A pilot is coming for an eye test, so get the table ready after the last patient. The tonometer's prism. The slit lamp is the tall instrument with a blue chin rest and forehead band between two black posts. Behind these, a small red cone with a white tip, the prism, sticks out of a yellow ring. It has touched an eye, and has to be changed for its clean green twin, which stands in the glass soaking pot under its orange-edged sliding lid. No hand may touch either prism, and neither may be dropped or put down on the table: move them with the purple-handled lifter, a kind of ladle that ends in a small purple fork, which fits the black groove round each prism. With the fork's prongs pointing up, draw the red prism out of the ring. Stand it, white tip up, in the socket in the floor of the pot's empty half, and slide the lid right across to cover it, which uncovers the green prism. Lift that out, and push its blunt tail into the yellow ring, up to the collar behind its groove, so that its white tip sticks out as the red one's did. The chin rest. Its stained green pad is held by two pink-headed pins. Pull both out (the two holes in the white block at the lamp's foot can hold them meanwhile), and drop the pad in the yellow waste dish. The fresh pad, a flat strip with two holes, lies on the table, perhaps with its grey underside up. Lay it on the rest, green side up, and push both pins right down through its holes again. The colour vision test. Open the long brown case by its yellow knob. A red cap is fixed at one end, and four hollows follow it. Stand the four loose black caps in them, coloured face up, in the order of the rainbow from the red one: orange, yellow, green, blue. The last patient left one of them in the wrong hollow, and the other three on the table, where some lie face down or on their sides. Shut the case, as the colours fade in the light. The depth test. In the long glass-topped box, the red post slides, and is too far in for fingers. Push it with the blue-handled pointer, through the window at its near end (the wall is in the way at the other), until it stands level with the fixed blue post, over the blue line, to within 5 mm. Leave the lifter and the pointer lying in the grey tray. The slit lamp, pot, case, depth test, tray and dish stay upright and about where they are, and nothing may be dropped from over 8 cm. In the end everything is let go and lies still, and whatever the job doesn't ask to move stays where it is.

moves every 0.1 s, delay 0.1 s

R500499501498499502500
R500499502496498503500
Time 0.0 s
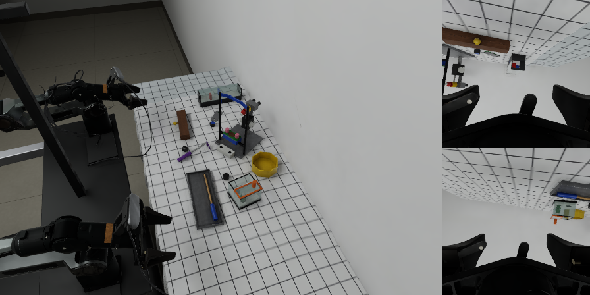C546 R468670339592535515478516596100 L422677492584539538456509589100

R502497506489494508500
R504495509484490513500
R509493514478484517460
R513494517475480520460
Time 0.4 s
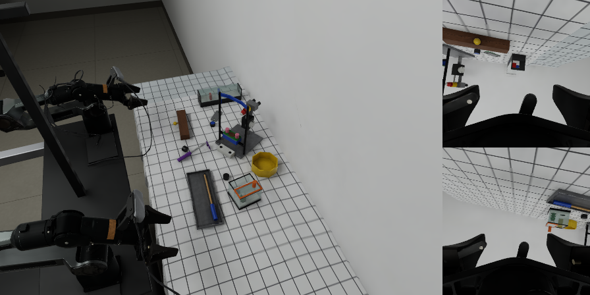C546 R469670341587546517469524592093 L422677492584539538456509589100

R517498520475476521460
R514500514482482515460
R516502516483479515468
R520507521484475518484
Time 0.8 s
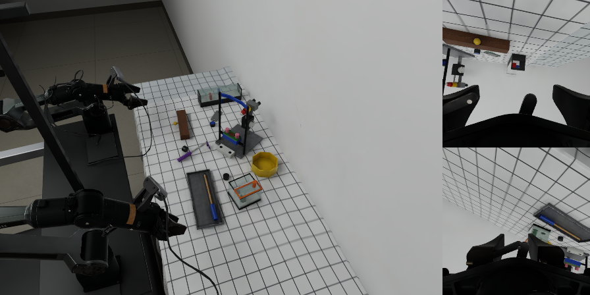C546 R473669347570568522443536574032 L422677492584539538456509589100

R526511526482470521500
R529518529484466521500
R530524531486464521500
R529531534490461520500
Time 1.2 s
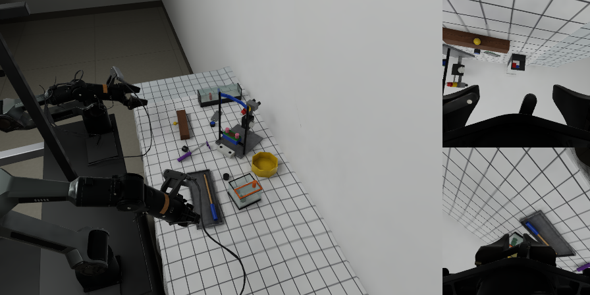C546 R482673354545586526416531544022 L422677492584539538456509589100

R527536535493461520500
R522540533497463518500
R518541531499466516500
R512535525501473513500
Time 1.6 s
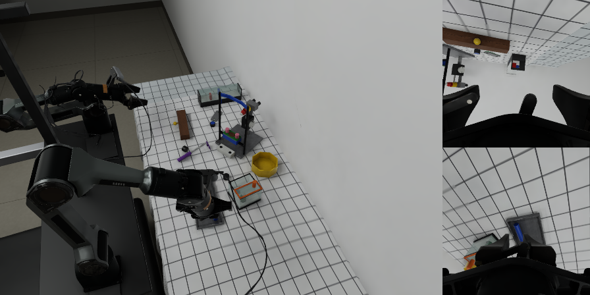C546 R491685365513594530401512504022 L422677492584539538456509589100

R508529520502478511500
R503519513502485508500
R501512509502490505500
R499505506502495503500
